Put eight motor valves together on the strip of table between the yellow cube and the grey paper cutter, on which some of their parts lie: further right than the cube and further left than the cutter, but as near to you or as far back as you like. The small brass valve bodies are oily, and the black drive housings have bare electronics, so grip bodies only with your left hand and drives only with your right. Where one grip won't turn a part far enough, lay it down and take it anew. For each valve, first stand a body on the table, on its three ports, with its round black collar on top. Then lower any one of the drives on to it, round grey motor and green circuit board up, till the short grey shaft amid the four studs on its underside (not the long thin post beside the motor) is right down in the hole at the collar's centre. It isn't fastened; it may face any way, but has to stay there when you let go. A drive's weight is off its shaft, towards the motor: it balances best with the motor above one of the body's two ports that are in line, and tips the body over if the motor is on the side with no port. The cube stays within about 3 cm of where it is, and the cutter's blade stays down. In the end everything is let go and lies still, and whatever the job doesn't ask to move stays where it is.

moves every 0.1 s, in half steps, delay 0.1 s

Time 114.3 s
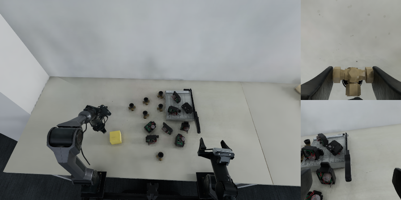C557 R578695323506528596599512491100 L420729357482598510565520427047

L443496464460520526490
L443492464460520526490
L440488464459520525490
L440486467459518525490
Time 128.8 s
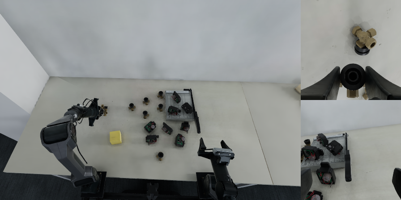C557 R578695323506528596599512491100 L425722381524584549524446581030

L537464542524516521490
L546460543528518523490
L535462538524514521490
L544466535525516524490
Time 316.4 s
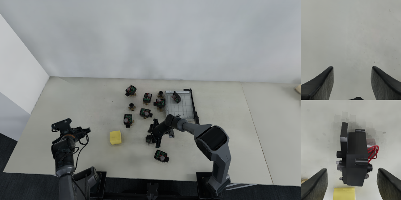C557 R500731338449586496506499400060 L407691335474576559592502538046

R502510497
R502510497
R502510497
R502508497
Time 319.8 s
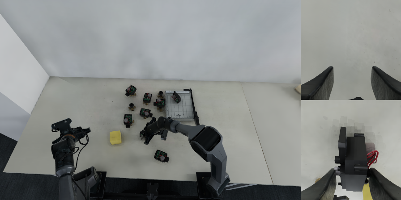C557 R492731345451587511471496404040 L407691335474576559592502538046

hold
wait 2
R500504500
R500508500
R500508500
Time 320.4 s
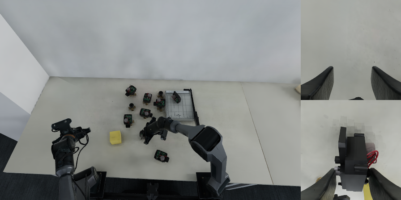C557 R491731345451586512471496404040 L407691335474576559592502538046

R500506500
R501506498500498500518
R501504498500498500518
R501504498501498498512
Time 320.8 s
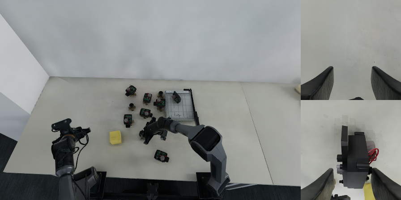C557 R491732345451586512471496404050 L407691335474576559592502538046

R502506497
R502506497
R504504498
R503504499
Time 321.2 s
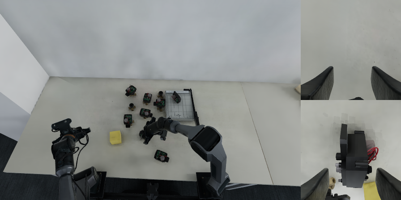C557 R491732345450586512471497404057 L407691335474576559592502538046

R509472497500496500500
R517438492503492499500
R517428485508478496500
R518434481513466492500
R510458482516460491500
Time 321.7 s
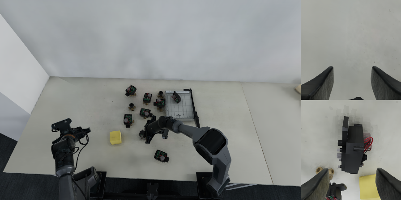C557 R493725344451586511478500402057 L407691335474576559592502538046

R502474487518456491500
R496484488520454492536
R493486488521452490536
R492488487521452490520
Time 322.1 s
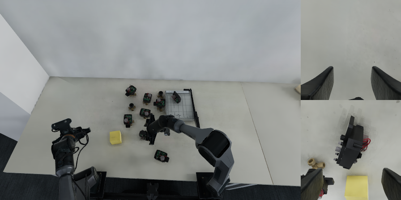C557 R494722342454588509501510401081 L407691335474576559592502538046

R490488486518452491500
R493490486518452491500
R493492486518450491500
R495496487519450489500
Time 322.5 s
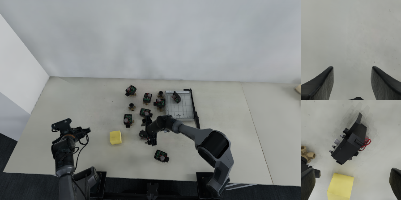C557 R494722340457590506527519406092 L407691335474576559592502538046

R493496488519450489500
R496498488518452491500
R496498488517452490500
R496498488517452490500
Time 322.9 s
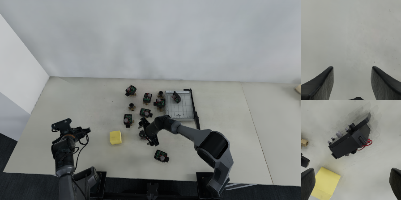C557 R493722338460592505551527418092 L407691335474576559592502538046

R495498489517450490500
R497498491518450488500
R498498489518450488500
R499498490517452490500
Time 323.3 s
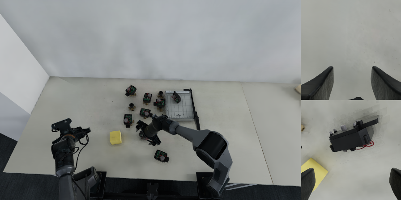C557 R493722337464593504572530437092 L407691335474576559592502538046

R498498492517452490500
R498498492517450490500
R497498493517450490500
R499498494515450488500
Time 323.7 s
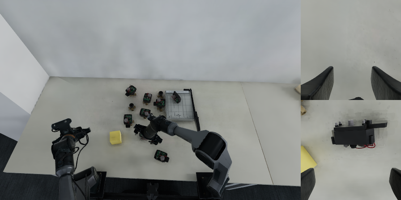C557 R493722336468595503587531461092 L407691335474576559592502538046

R499498494515450488500
R500498493515450488500
R500498493515450488500
R499496494515452488500
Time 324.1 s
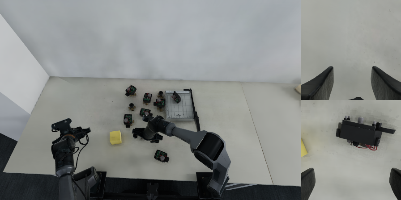C557 R493722335473596503596527488092 L407691335474576559592502538046

R501496496515452488500
R499496497515450488500
R499496497515450488500
R501496498515450488500
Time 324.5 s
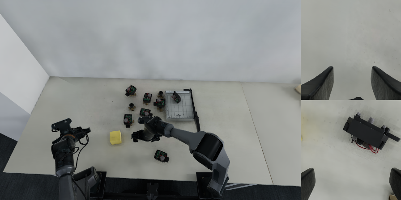C557 R493722334478597504596521516092 L407691335474576559592502538046

R501496498516450487500
R501494498514450486500
R500494500513452487500
R500494500513452487500
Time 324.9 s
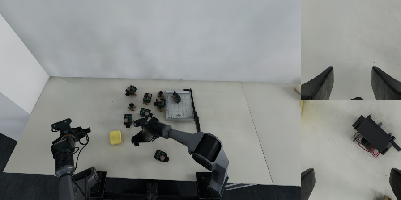C557 R493722333482598507589513543092 L407691335474576559592502538046

R500494500513452487500
R502494501512450486500
R502492501512450486500
R502492501513450485500
